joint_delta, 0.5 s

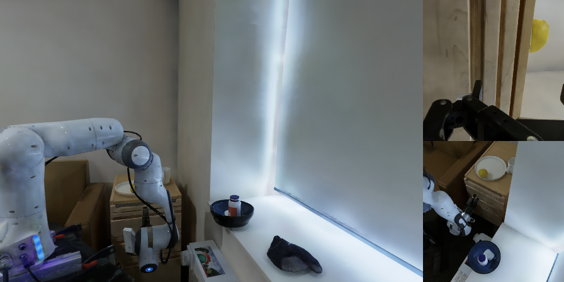R joints -10 84 1 -96 115 77 -92, 555 176 141, 54 80 26, -14 -21 97, 89. Camera -203 -854 715, 78 61 -14, 62 -79 1

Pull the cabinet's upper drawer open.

R525505536539530547513500
